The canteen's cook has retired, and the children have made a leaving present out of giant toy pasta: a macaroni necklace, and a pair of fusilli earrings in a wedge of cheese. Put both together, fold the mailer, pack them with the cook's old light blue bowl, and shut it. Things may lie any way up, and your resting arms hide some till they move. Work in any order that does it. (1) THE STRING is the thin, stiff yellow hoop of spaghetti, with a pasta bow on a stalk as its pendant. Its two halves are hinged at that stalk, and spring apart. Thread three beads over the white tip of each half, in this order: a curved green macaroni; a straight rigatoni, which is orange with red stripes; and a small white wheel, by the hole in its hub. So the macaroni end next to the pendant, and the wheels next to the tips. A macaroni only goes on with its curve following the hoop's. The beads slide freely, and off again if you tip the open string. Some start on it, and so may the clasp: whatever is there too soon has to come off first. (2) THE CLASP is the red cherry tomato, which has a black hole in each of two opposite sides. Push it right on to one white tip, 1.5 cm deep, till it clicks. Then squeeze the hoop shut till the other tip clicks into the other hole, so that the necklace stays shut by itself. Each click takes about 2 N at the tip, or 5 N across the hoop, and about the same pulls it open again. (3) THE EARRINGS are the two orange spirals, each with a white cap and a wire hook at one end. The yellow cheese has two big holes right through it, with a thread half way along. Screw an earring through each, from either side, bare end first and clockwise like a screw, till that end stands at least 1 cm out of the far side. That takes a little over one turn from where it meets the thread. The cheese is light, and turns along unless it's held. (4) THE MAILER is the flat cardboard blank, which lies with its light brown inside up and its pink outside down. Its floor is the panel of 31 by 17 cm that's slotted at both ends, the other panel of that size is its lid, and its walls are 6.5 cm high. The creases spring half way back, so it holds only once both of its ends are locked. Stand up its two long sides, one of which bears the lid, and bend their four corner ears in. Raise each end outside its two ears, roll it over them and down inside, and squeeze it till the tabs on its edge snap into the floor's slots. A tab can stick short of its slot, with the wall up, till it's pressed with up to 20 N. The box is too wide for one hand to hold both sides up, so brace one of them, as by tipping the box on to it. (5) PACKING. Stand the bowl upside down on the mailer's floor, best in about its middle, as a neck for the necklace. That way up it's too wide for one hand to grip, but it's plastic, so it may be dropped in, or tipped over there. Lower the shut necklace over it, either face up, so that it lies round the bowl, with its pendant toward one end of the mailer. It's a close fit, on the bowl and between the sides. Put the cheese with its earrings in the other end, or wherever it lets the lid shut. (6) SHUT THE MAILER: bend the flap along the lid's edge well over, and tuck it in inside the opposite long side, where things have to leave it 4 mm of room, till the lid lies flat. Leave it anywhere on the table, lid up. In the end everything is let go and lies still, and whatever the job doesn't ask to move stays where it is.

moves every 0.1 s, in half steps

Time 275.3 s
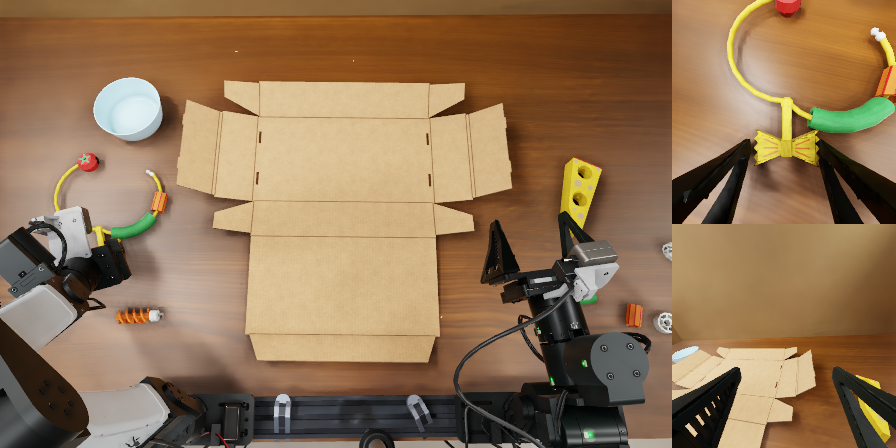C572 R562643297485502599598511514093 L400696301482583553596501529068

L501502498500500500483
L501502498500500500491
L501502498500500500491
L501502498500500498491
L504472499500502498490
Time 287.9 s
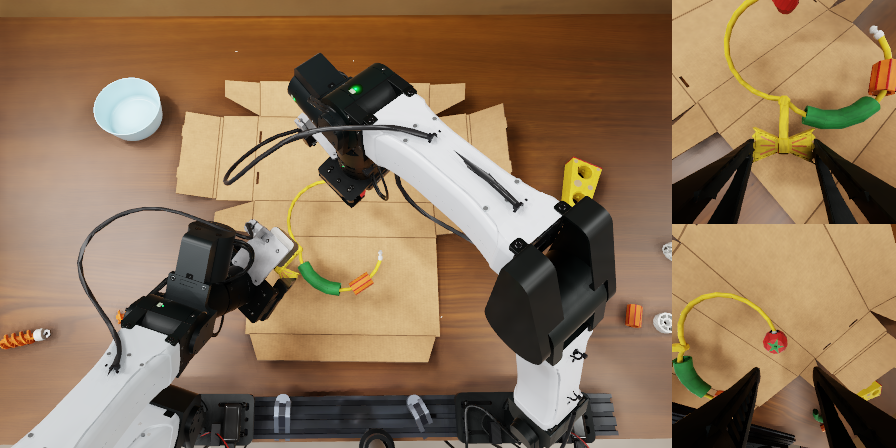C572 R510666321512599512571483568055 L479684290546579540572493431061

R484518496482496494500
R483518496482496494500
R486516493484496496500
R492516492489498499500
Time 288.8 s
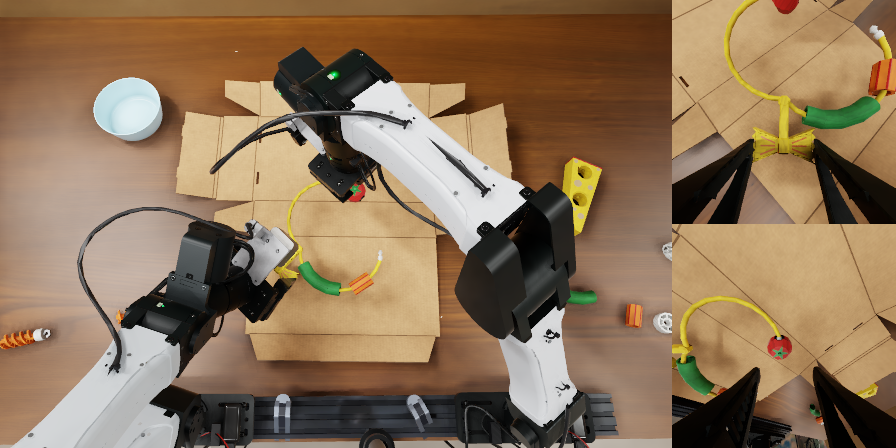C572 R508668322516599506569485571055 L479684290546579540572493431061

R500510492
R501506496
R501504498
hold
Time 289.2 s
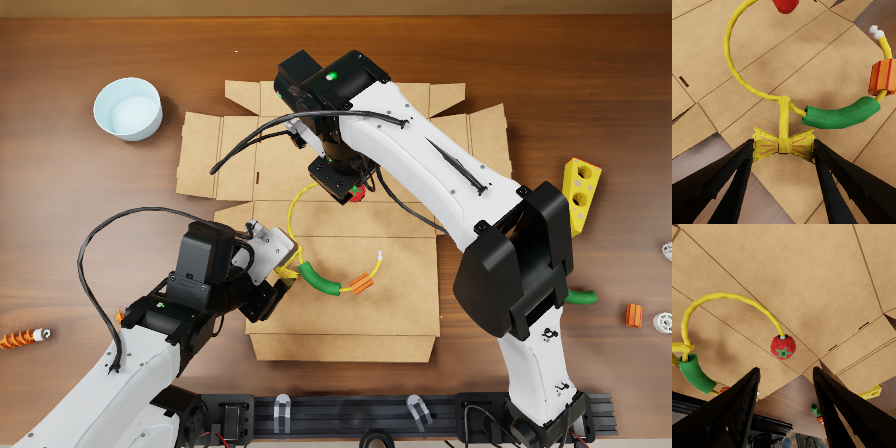C572 R508669321515599504569487571055 L479684290546579540572493431061

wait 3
R502516501
R505532503
R508532498
R513536495499502496500
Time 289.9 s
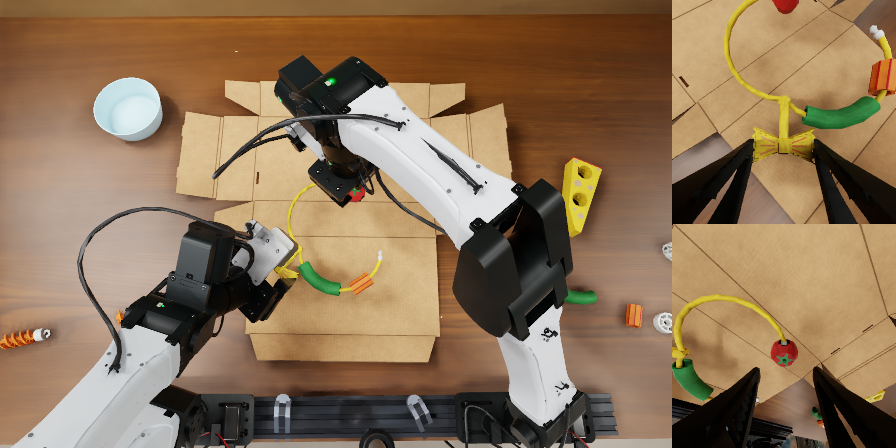C572 R508671321515599504569487571055 L479684290546579540572493431061

R512534497
R514534497
R512522497
R512518497
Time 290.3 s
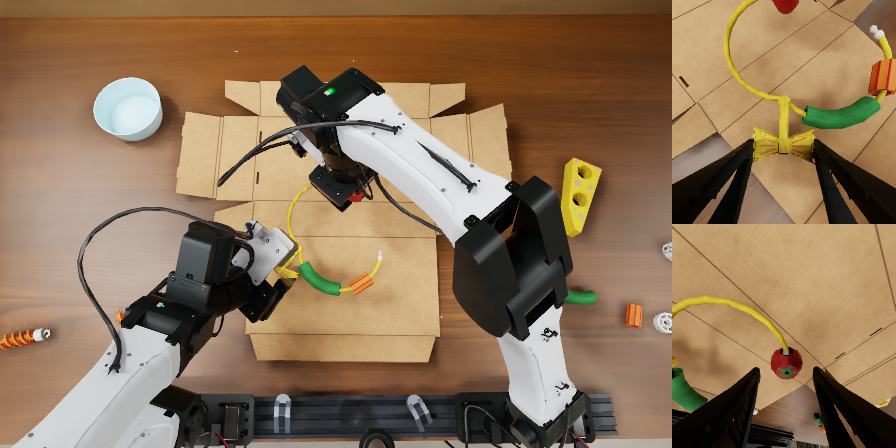C572 R507676321515599504569487571055 L479684290546579540572493431061

R512520499
R514524497
R514524499
R514524499
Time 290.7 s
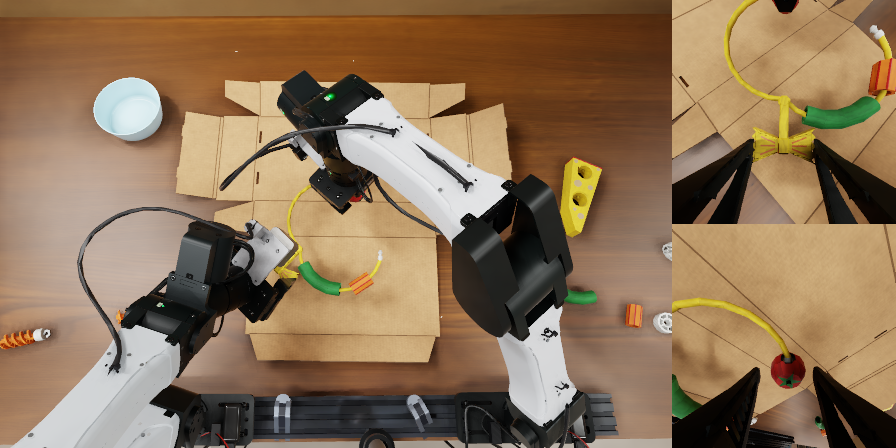C572 R507679321515599504569487571055 L479684290546579540572493431061

R514520499500502500500
R514518497
R513512495
R510504498
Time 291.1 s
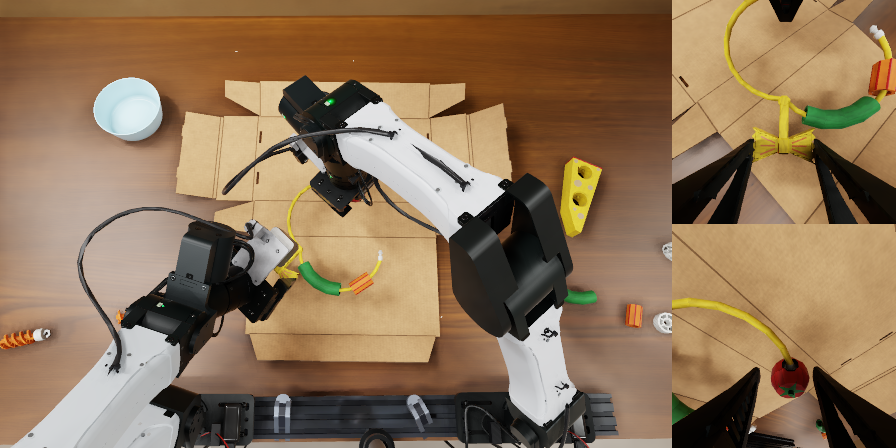C572 R508681320515599504569487571055 L479684290546579540572493431061

R510502498
R510502498
R510502498
R508500500
R507496502
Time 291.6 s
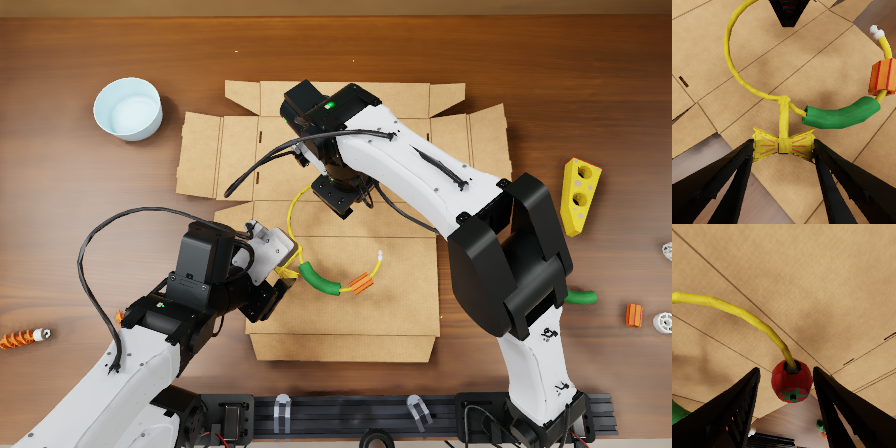C572 R508682320516599503569487572055 L479684290546579540572493431061

R505492503
R503490503
R501490504
R500490502
R500490502
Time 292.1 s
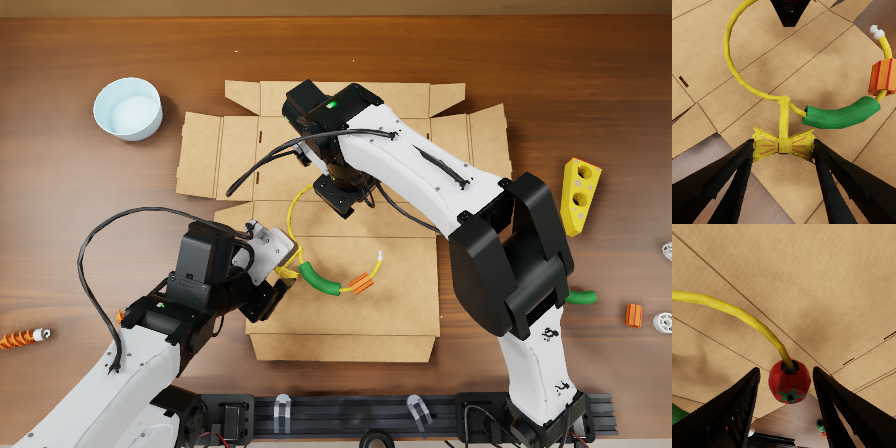C572 R509682320516599503569487571055 L479684290546579540572493431061

R499492502
R498494500
hold
hold
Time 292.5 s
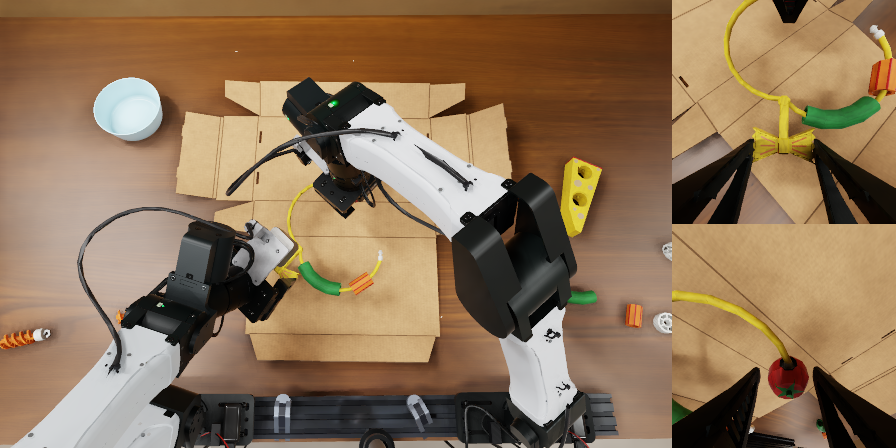C572 R509681320515599504569487571055 L479684290546579540572493431061

R498498500502500500467
R500498500502500500467
R510498489500500498485
R519498479498500499489
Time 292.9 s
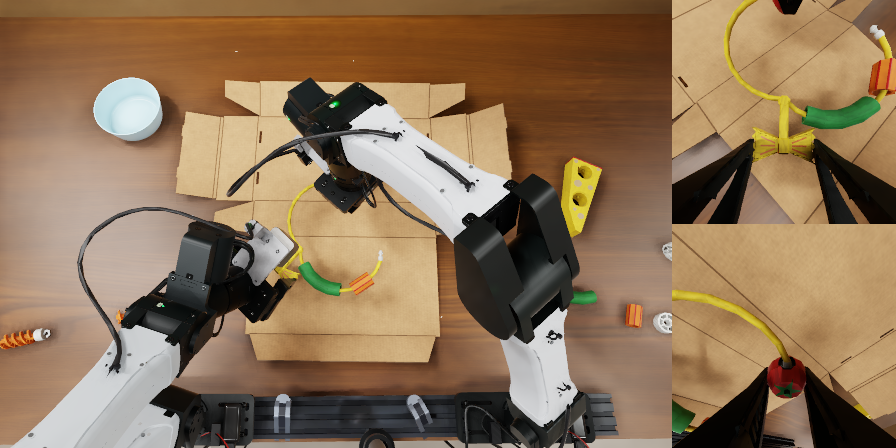C572 R509681320515599505569486571034 L480684289547579540572493431061

R519500479497500497489
R519500477495500495489 L497500503
R519504477492500492490 L493502504
R520504474489500490490 L493502506501496504490
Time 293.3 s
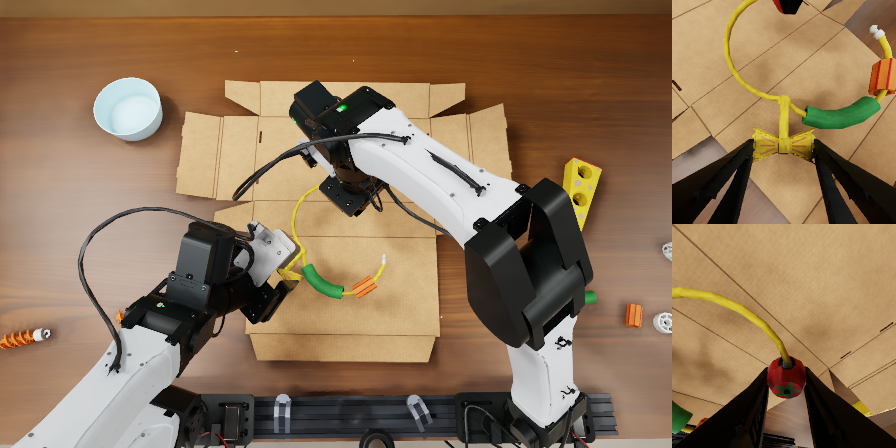C572 R511680318516599504569486571034 L481684289549578538570491429061

R522504474500498500490 L491502506501494504490
R520504474511496512490 L491502506501494504490
R522502472506498507490 L491500506501492504490
R523500470493498496490 L492500508499490502490
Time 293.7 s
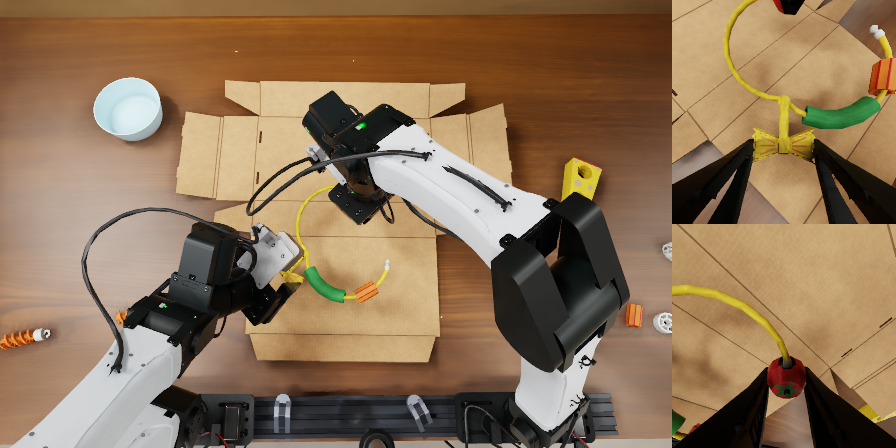C572 R514680317511599511571485569034 L482684288550578538567493426061

R520502472487498489490 L487502507499488502490
R519504475487498489490 L486502510497488503490
R514504480490498492490 L482502513499486504490
R509504485492496494490 L481502515499484504490
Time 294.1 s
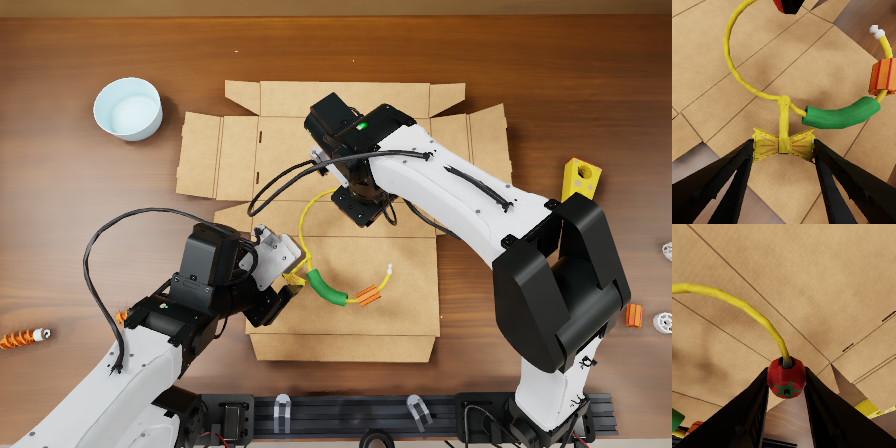C572 R515680315513599509571485569034 L483684287551578536566491425061

R509504485492496494490 L481502515499484504490
R509504485492496494490 L481502515499484504490
R509504485492496494490 L481502515499484504490
R509504485492496494490 L481502515499484504490
R509504485492496494490 L481502515499484504490
R509504485490484492490 L481502515499484504490
R509504485488470493490 L481502515499484504490
R508504484483474488490 L481502515499484504490
R508504484479484482490 L481502515499484504490
R507508486476500479490 L479502515499484506490
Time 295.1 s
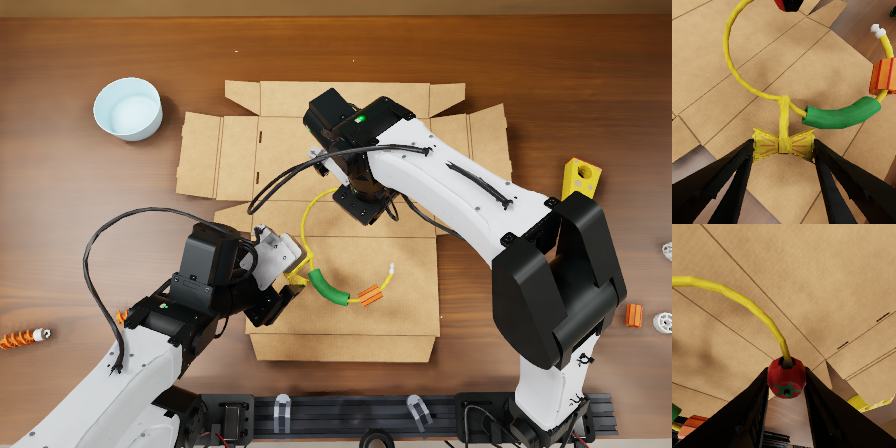C572 R516678315516599505567485573034 L484683287553577536565490425061

R504518484474512478490 L475506514500484508490
R503520487486520487490 L473506515500484510490
R503522489500526498490 L473506515500484510490
R504520491510526508490 L480504511500488508490
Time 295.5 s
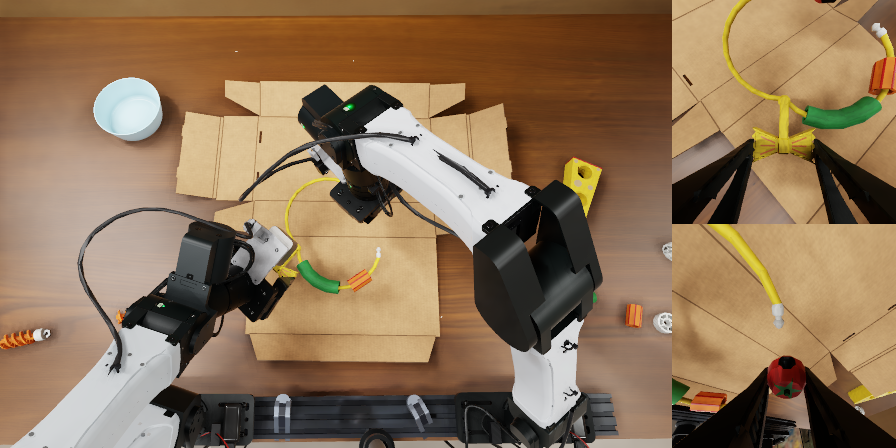C572 R516680314520598499572486568034 L478685290543580542575495434061

R502516491518526514490 L507498496
R500500492519508518490 L518494491501512494490
R499496494516490517490 L520492491501514494490
R500500492509480510490 L518492491501512494490
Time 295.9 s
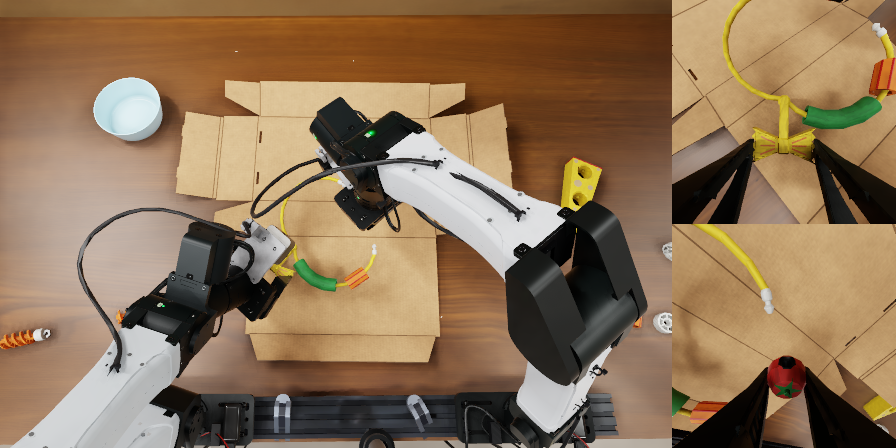C572 R516679314509599512575485564034 L478685290542581542575495435061

R504506491503474503490 L517492494501510494490
R504510493489482490490 L514492497501508496490
R506510492478492479490 L510494500501506498490
R499510502484498483490 L506494501
